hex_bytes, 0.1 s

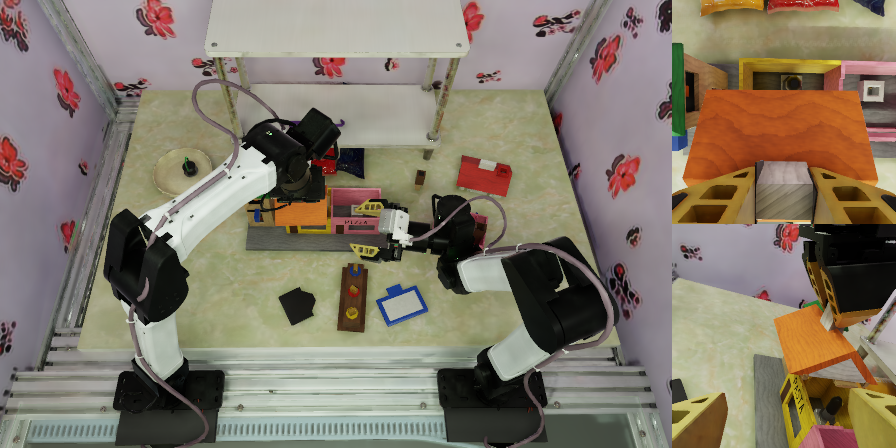R 46 789 434, -97 9 21, 16 -36 92, 60. L -65 770 505, 3 93 36, 100 -3 0, 24. Camera 952, 0 87 49, 100 0 0

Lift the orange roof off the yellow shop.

8008008008008008005B67B87B07507EB8227D8FFF
